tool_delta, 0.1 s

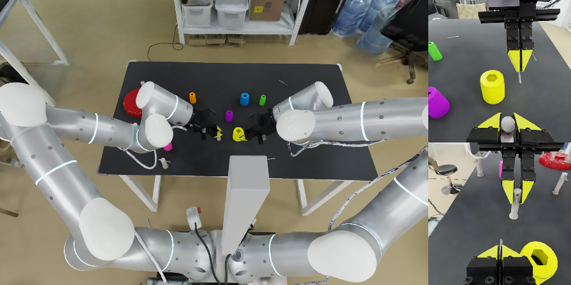R 113 897 540, -70 71 -5, -6 0 100, 2. L 8 893 563, 71 71 0, 0 0 -100, 13. Camera 969, -1 87 50, 100 1 0

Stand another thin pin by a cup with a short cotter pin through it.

R504501503500500500498 L514511521497500503487
